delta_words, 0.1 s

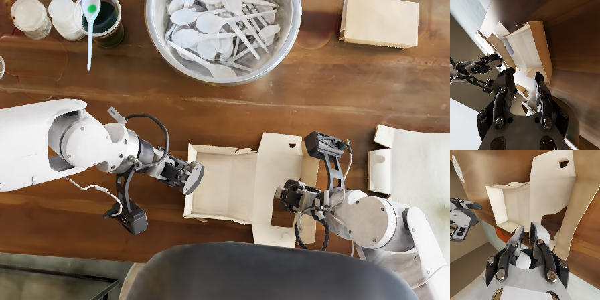R 107 972 72, -56 78 27, 80 60 -10, 11. L -67 942 104, 65 74 -17, -62 64 45, 36. Camera 1047, 0 99 16, 100 0 0

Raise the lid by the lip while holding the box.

R right 30 up 5 near 5 tipaway 1 cw 1 tipleft 1 open 8 L right 6 down 3 near 2 tipaway 4 cw 4 tipleft 4 close 8
